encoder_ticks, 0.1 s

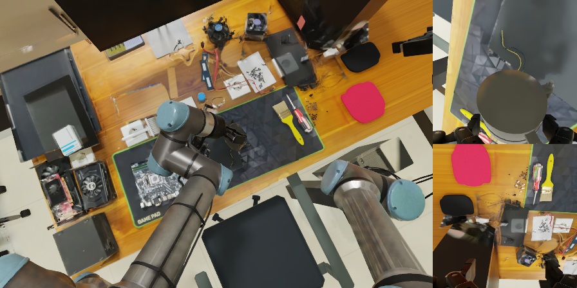R joints 44 -126 111 -95 -71 -42, 375 -485 424, 46 0 -89, -1 100 0, 88. L joints 38 -64 108 -154 -120 3, 398 -87 115, -20 -55 -81, 83 35 -44, 81. Camera 269 46 895, 15 -7 -99, -42 -91 0
2552,612,3313,964,1245,1568,88,2479,1315,3276,292,687,2088,81

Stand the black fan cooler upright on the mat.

2552,612,3313,964,1245,1568,88,2492,1356,3351,56,639,2265,41
